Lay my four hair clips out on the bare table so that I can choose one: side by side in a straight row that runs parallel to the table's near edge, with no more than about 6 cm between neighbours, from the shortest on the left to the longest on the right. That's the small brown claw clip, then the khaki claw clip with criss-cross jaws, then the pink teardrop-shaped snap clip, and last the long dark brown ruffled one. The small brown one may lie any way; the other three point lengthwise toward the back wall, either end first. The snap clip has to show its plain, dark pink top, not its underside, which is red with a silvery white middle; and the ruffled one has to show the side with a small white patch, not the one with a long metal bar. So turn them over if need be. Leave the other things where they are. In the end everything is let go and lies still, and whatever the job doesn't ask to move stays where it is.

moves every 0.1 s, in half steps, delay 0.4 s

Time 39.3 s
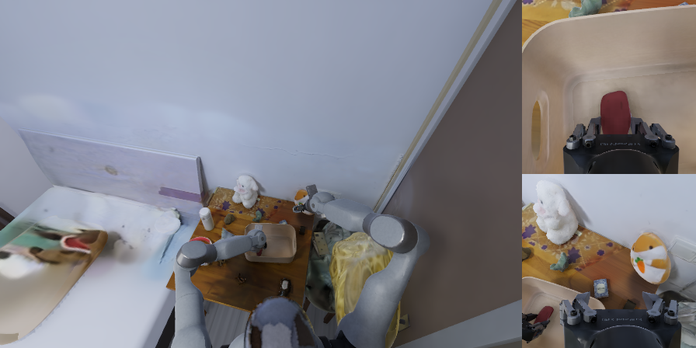C546 R545759432485584552597501526080e591645326 L490834415505594534599500484044e422716343

L500450502
L501412506500502498490
L505388505
L505424505
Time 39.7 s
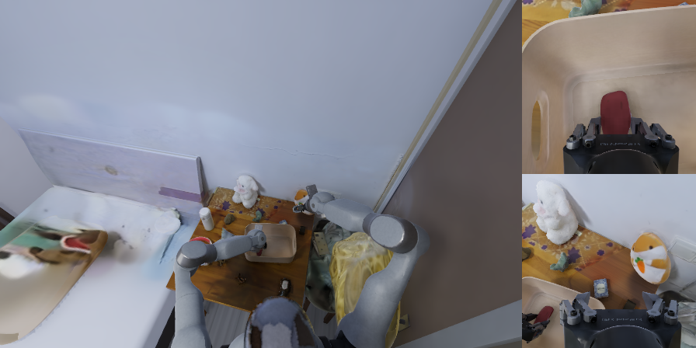C546 R545759432485584552597501526080e591645326 L490834414505594534599500484044e421714343

L508472502
L501502494
hold
hold
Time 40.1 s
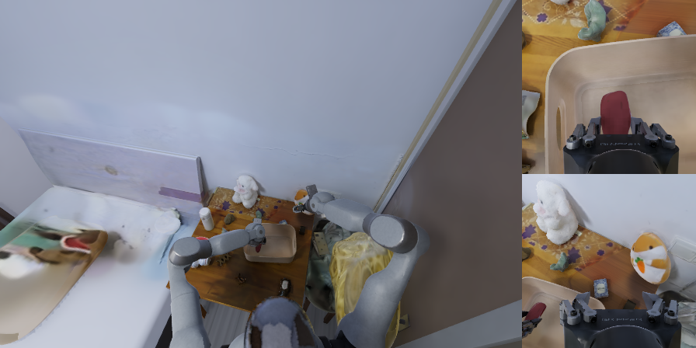C546 R545759432485584552597501526080e591645326 L489818416506594534599500484044e418708343

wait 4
L501454496500502500490
L502410492
L512390474
L522404443502504498490
L524448423
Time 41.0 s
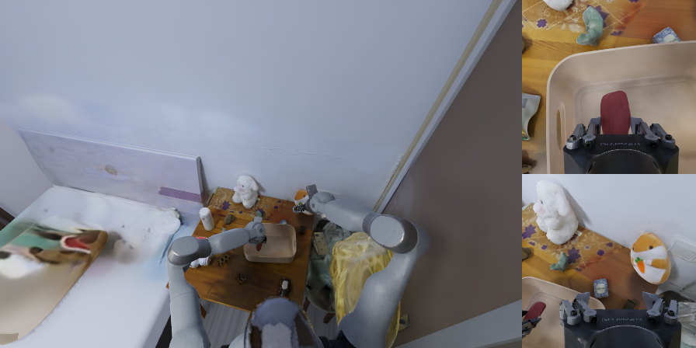C546 R545759432485584552597501526080e591645326 L489816414506594533599500483044e416705343

L526474426
L522488425e480512490
L516492454e485516493
L518496455
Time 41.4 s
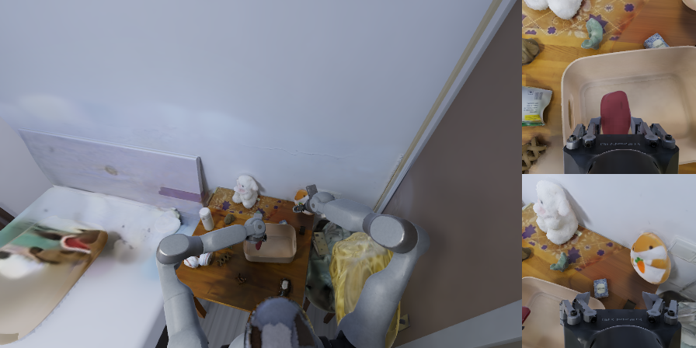C546 R545759432485584552597501526080e591645326 L490798407506594534598500483044e411697340

L516496444500502500490
L522496425
L516496454e489524496
L514496454e489530496
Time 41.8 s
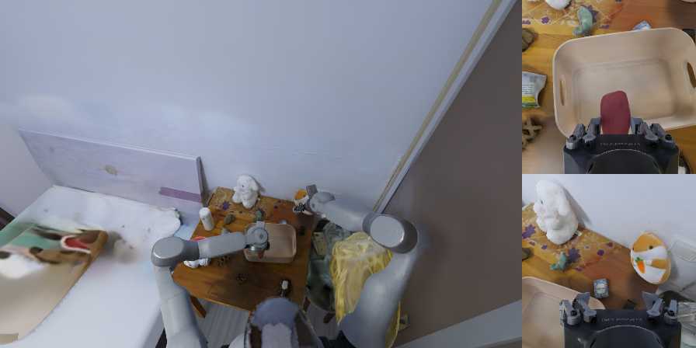C546 R545759432485584552597501526080e591645326 L493796395506594533598500482044e407697338

L514500442
L524500425500504498490
L516498452
L513512456
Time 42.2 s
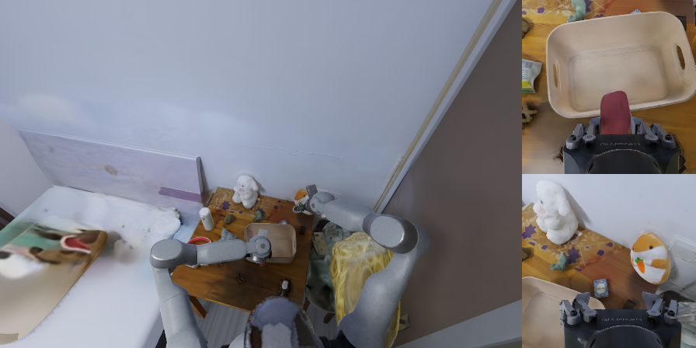C546 R545759432485584552597501526080e591645326 L495796384506594533598501481044e406699338

L513526449
L517536430
L513550448500504500490
L509564467
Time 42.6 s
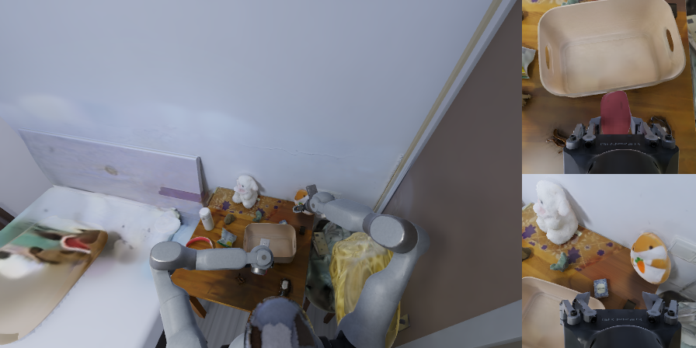C546 R545759432485584552597501526080e591645326 L498797373507594533598500480044e406702337

L504572472
L505542485
L503544495
L505558505500502500490
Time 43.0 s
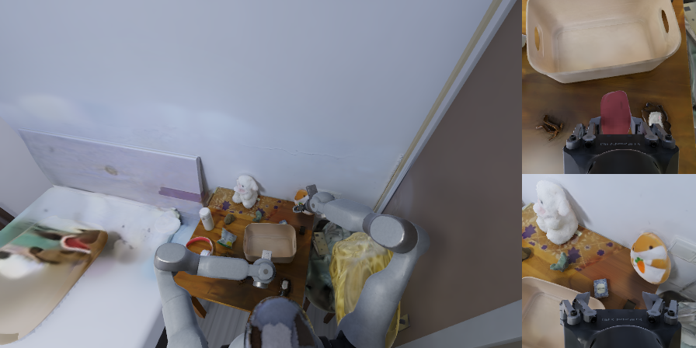C546 R545759432485584552597501526080e591645326 L500805363507594534598500479044e407706338

L498572498
L500546502
L502536502
L503534505
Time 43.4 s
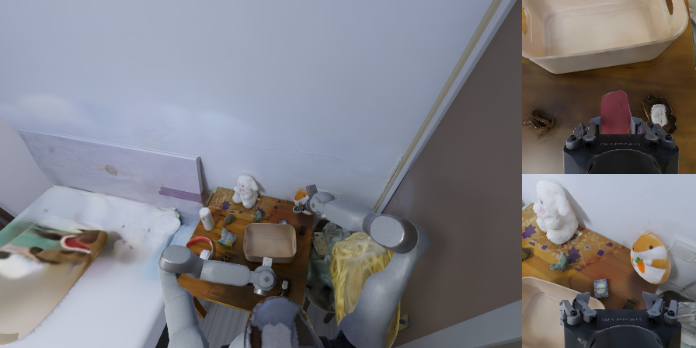C546 R545759432485584552597501526080e591645326 L501816360508594534598500478044e409712339

L500536500
L502528502e501526494
L504522503e499524494
L504518503
